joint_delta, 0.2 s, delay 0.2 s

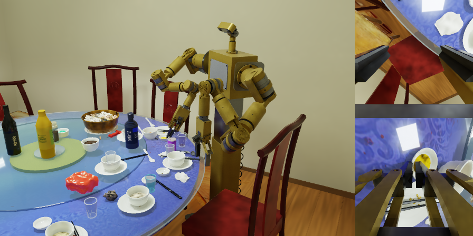R joints -32 96 5 -97 32 117 25, 317 -138 23, 48 -8 -87, 86 -15 49, 5. L joints 33 48 -62 -114 -77 135 -70, 352 490 145, 1 1 -100, 3 -100 -1, 91. Camera 931 1744 877, -32 -88 -34, -94 34 0

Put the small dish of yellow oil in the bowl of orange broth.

R505503505496506509501496
